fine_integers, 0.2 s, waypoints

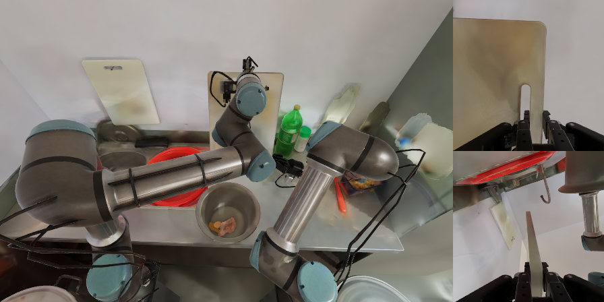R 505 -218 191, 11 93 36, -95 0 30, 17. L 607 -92 542, 95 -1 -30, 30 5 95, 21. Camera -111 -42 928, 66 2 -75, 3 -100 1
50512,-21773,19117,-7209,11479,15373,1749,60673,-9166,54197,13906,14520,10151,2120

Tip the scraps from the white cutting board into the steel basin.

52650,-22156,19191,-7471,11257,15161,30,60267,-9476,55117,13313,13987,10543,0
